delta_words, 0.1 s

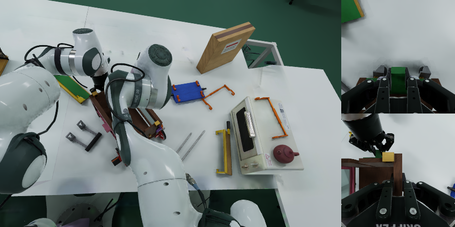R -48 666 435, -25 93 27, 78 3 62, 18. L -169 811 457, 18 96 -24, 78 1 62, 25. Camera 868, 17 89 43, 98 -19 0

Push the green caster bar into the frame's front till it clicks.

R right 1 down 1 near 3 tipnear 1 close 17 L left 4 down 3 away 3 tipaway 1 cw 1 tipleft 1 close 25
